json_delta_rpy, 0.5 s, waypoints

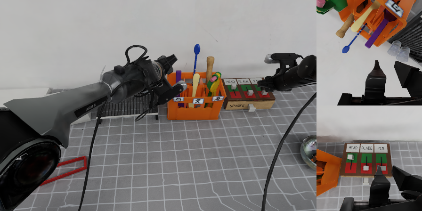R 522 -358 100, 57 0 -82, 0 -100 0, 34. L 500 45 204, 81 -11 -58, -24 84 -49, 43. Camera 11 35 589, 66 2 -75, 0 -100 -3

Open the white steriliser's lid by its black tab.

{"right": {"position": {"x": 0.0, "y": 0.1, "z": -0.1}}, "left": {"position": {"x": 0.2, "y": 87.1, "z": -18.1}, "rotation": {"roll": -22.0, "pitch": 12.5, "yaw": 22.7}, "grip": 0.44}}
